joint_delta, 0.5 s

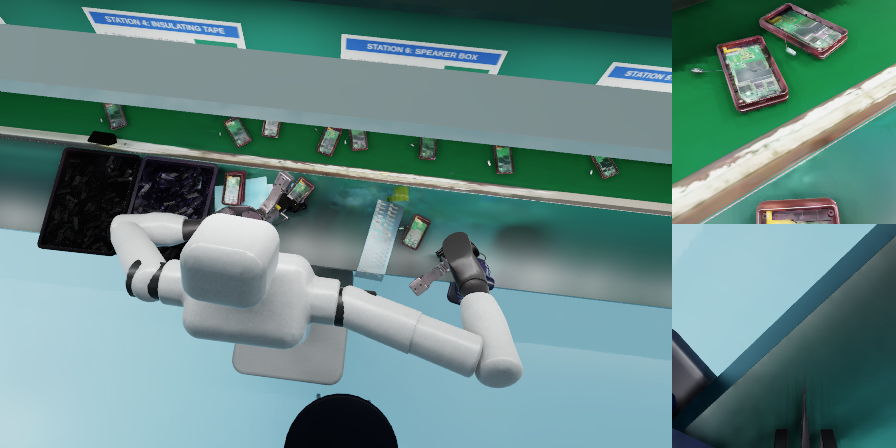R joints 47 111 -88 -114 -35 -25 39, 195 -506 14, 8 -8 -99, 70 71 0, 19. L joints -34 39 83 -122 -72 23 57, 349 -4 17, 64 -37 -67, -50 -87 1, 69. Camera -35 -198 1336, 23 4 -97, 14 -99 -1

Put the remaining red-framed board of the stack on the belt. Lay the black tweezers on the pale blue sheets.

R499498498500499502499499 L500500500500499500501501
